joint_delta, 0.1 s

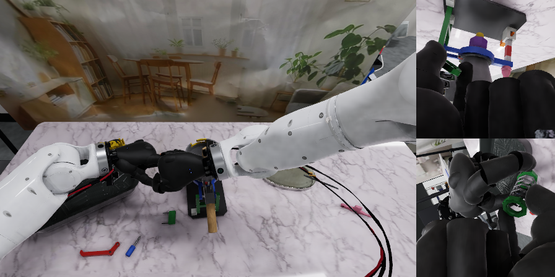R joints 16 -77 -59 -89 -52 23 -50, 415 93 220, 34 39 -86, 25 -92 -32, 27, tips -18 -129 186, -3 -169 195, -24 -135 99, -2 -129 88, 10 -129 84. L joints 67 -47 -59 -86 36 -44 -16, 438 115 173, -41 -58 -70, 80 -59 2, 22, tips -13 139 197, 0 164 187, -23 135 90, -9 132 79, 7 126 76. Camera 96 -11 705, 68 0 -73, 0 -100 1

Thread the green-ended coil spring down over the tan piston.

R498500501500500509507503t500500500i500500500r500500500 L500500500500500500500484t499500500i500500500
